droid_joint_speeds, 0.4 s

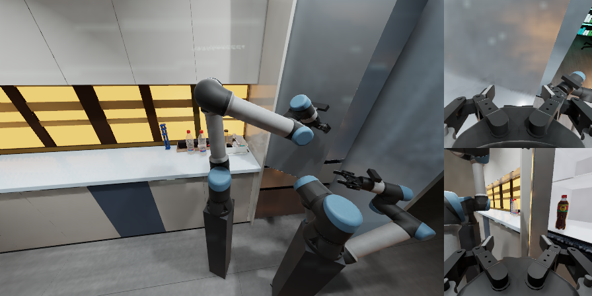R joints -242 66 -103 -143 56 0, 376 -370 125, 10 99 1, 99 -10 0, 85. L joints -249 -95 116 -163 -69 -16, 415 -199 392, 60 -55 -58, -67 -74 0, 85. Camera -460 52 666, 81 32 -49, 37 -93 0

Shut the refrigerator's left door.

[0.00, 0.00, 0.00, 0.00, 0.00, 0.00, 0.00, 0.05, 0.12, -0.12, 0.01, 0.05, -0.03, 0.00]
